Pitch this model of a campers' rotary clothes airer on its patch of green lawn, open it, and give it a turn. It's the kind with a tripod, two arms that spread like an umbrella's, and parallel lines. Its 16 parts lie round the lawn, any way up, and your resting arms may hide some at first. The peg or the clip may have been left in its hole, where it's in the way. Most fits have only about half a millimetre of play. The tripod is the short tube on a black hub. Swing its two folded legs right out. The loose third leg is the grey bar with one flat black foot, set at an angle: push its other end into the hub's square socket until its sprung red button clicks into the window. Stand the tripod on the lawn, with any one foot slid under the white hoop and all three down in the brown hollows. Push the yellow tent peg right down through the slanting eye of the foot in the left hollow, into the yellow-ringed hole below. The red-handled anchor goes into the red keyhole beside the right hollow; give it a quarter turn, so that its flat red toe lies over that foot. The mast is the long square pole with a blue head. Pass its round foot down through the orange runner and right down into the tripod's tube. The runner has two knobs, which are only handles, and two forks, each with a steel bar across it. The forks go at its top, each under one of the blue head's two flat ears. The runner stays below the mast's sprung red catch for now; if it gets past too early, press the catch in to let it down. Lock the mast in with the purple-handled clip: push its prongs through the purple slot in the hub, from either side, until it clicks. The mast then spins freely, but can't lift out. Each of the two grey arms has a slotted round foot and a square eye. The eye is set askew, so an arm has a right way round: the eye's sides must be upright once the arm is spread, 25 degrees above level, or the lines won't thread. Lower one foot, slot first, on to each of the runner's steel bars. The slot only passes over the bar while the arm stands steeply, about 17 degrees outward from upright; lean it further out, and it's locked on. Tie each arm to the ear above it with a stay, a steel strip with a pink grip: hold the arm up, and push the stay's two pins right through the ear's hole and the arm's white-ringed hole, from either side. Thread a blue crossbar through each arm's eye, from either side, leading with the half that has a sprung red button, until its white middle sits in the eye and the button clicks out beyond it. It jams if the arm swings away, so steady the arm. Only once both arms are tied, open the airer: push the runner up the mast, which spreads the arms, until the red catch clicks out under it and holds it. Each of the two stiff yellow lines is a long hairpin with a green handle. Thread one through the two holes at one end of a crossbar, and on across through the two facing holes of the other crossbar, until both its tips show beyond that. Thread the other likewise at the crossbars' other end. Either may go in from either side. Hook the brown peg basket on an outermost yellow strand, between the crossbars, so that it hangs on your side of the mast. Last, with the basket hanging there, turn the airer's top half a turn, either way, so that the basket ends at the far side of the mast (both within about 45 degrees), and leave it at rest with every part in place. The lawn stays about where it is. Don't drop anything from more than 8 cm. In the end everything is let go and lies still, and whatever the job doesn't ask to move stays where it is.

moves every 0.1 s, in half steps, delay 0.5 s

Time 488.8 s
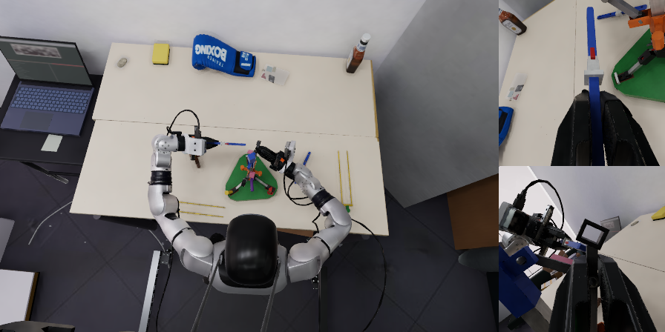C571 R509720339412477542525553581007e570720278 L478721342585547524496552414007e440711287

R492504502496480498493 L500482506504498494494
R500506502498492498493 L500482504504498494494
L500482504504498494494
L500484504504498494494
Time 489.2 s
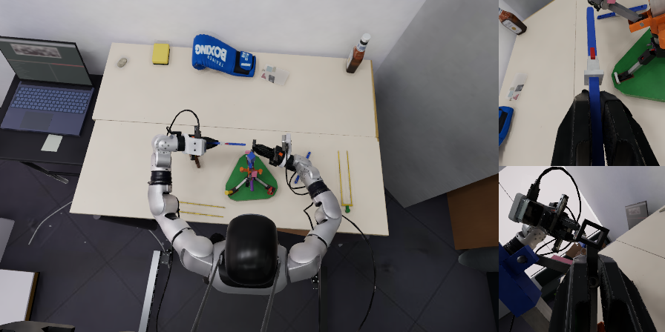C571 R506720339406477525509554584007e563720284 L478721342585547524495552414007e440710287

R496500498 L498484504504498494494
R496500500 L498484504504498494494
L498482506502498494494
L498482506504498494494
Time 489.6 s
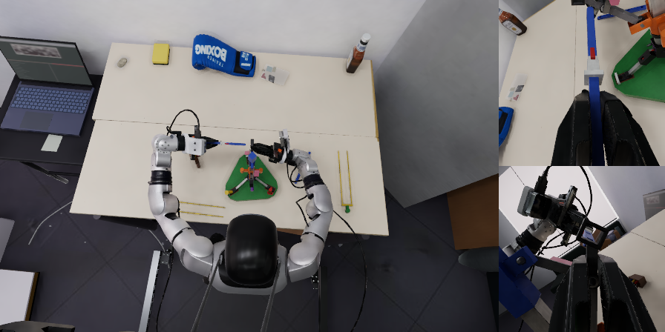C571 R506721340404477518502555584007e558718288 L478721342585547523495552415007e440710287

L498484504504498494494
L500484504504500494494
L500482504504500494494
L500482504504498494494
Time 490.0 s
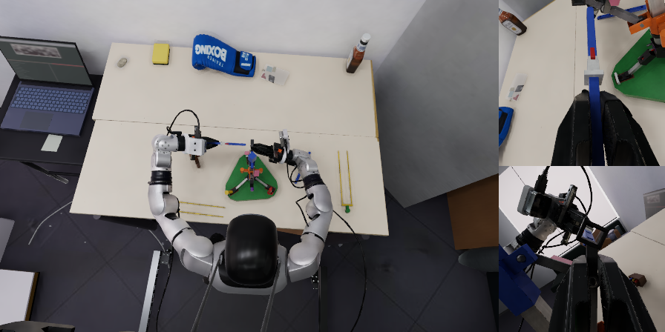C571 R505721340404477517502555584007e558718288 L478721342585547524495552415007e440711287

L500482504504498494494
L502482504504498494494
L500482506504498494494
L500482506504498494494
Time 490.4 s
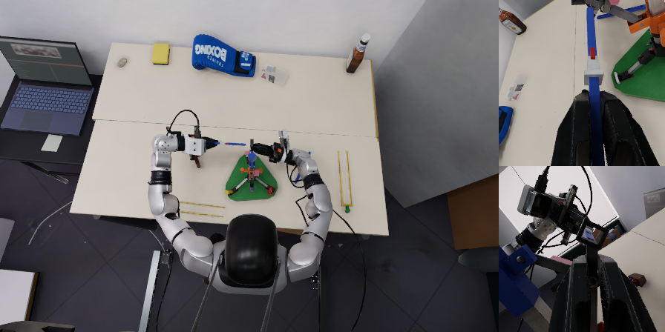C571 R505721340404478517502554584007e558718288 L478721342585547523495551414007e440711287

L500482506504498494494
L500482506504498494494
L504482508504498494494
L511480509503496492494
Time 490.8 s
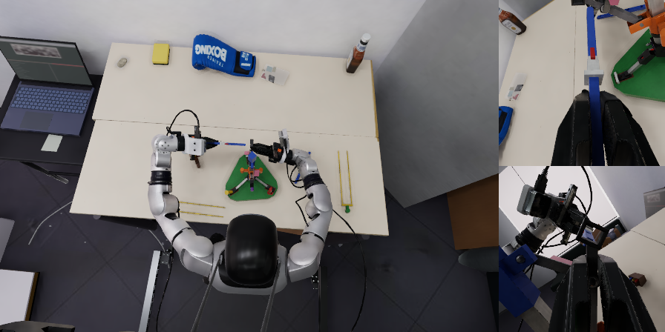C571 R505721340404477517502555584007e558718288 L478721342585547524495552414007e440711287

L513480511502496492494
L510482507502498494494
L504484508
L502484506504498496494
L500484506504498496494
L500484506504498496494
L500486506504498496494
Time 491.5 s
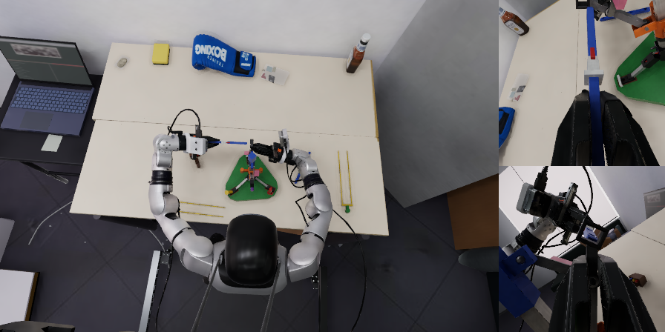C571 R505721340404477517502555584007e558718288 L479720343586545524497551414007e440711287

L498486506504498496494
L498484506504498496494
L500486504504498496494
L500486504504498494494
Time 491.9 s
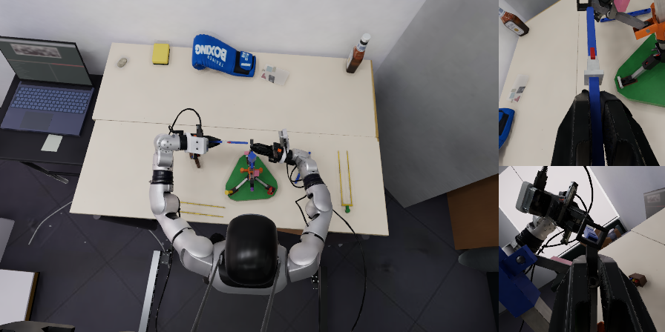C571 R505721340404477517502555584007e558718288 L480720343586545524497551414007e441711287

L500484504502498494494
L498484506502498494494
L498484506502498496494
L500482506504498496494
L500482504504498496494
L500484504504498494494
L500484504504498494494
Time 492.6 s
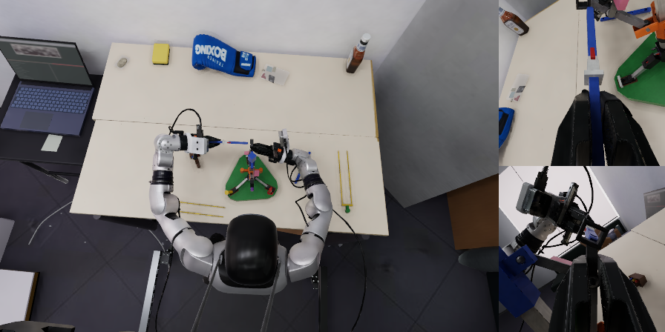C571 R505721340404477517502555584007e558718288 L480720343585546524497551414007e440711287

L500484504504498494494
L500482504504500494494
L498484504504498494494
L498484506504498494494
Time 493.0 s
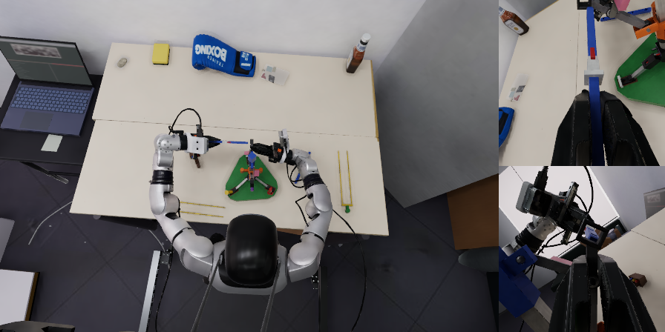C571 R505721340404477517502555584007e558718288 L480720343585546525497551414007e440711287

L500482506504498494494
L500480506504498494494
L500480506504498494494
L500478506504500494494
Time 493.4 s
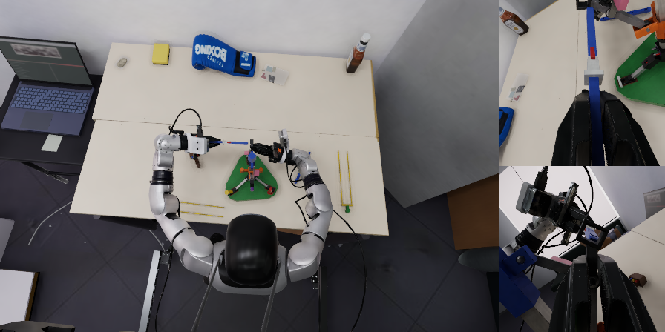C571 R505721340404477517502555584007e558718288 L480720343585546525497551414007e440711287

L500476506503500492494
L498478506503500492494
L500480504503500492494
L500478504503500492494
L502478504504498494494
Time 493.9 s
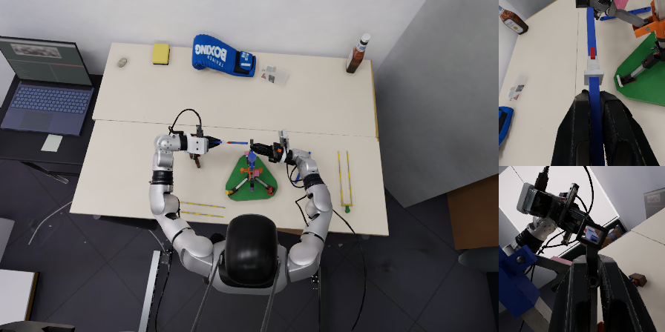C571 R505721340404477517502555584007e558718288 L480720343585546525497551414007e440711287

L500480506506498494494
L502480506506498494494
L500482506504498494494
L500482504504498494494
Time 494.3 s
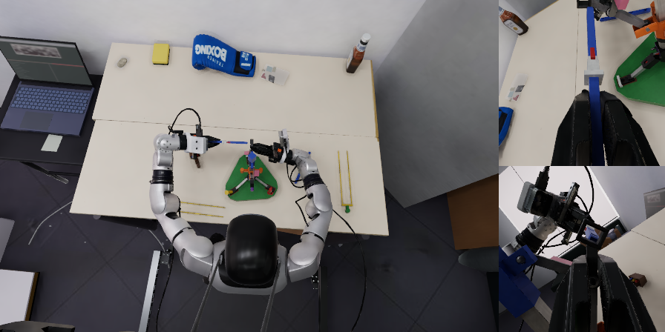C571 R505721340404477517502555584007e558718288 L479720343586546524497551414007e441710288

L500482504504500494494
L500482504504500494494
L498482506504498494494
L500482506504498494494
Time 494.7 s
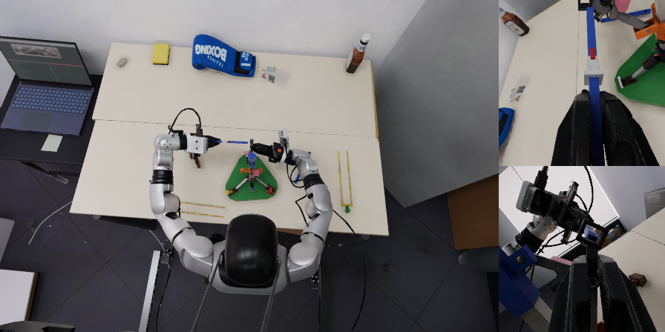C571 R505721340404477517502555584007e558718288 L480720343586545524497551414007e441710288

L500482506504498494494
L500482506504498494494
L500482504504498494494
L502480506504498494494
L502480506506500494494
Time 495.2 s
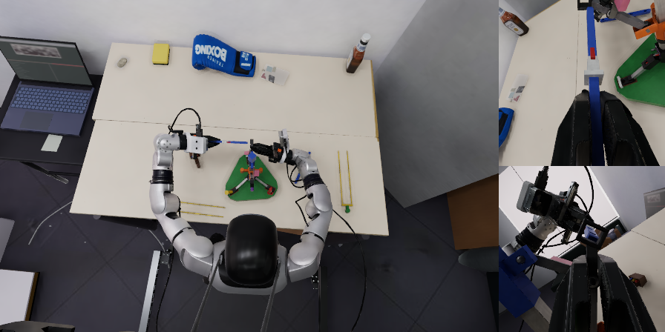C571 R505721340404477517502555584007e558718288 L479720343586545524497551414007e441710288

L500480506504500494494
L500482504504500494494
L500482504504498494494
L502482504504498494494
L500482504504498494494
L498482504504498494494
L498482504504498494494
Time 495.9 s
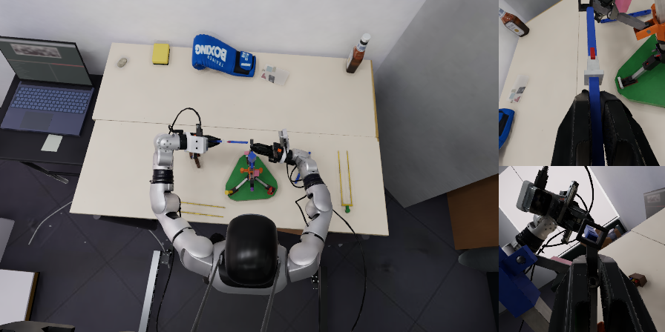C571 R505721340404477517502555584008e558718288 L480720343586545524497551414007e441710288

L498482504504498494494
L500482504504498494494
L500482506504498494494
L498482506504498494494
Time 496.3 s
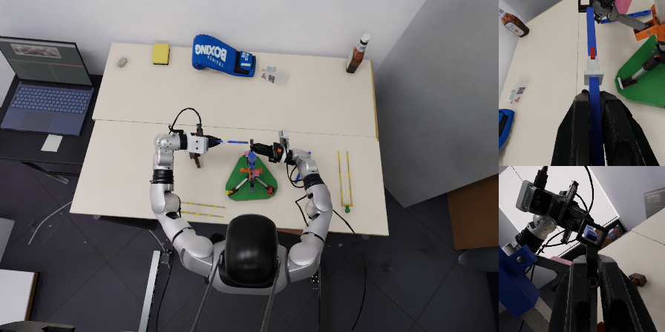C571 R505721340404477517502555584008e558718288 L480720343586545524497551414007e441710288

L498484506504498494494
L500482504504498494494
L500482504504500494494
L500482504504500494494
L498482504504498494494
L500482504504498494494
